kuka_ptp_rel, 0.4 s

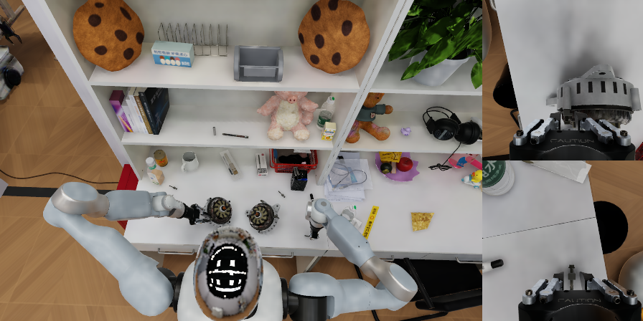R joints -42 27 -14 105 154 41 82, 361 -354 14, -1 -8 -100, -99 16 -1, 25. L joints -55 -38 133 -114 123 4 -15, 387 139 105, 17 -59 -79, 99 8 15, 21. Camera -143 -26 1368, 57 2 -82, 5 -100 1

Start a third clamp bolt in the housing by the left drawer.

R: PTP_REL {A1 1.53, A2 -1.45, A3 0.55, A4 2.04, A5 0.38, A6 0.75, A7 2.49}
R: GRIP(25.9)
L: PTP_REL {A1 -6.47, A2 0.61, A3 1.01, A4 -2.03, A5 -1.21, A6 -2.93, A7 -3.78}
L: GRIP(20.3)
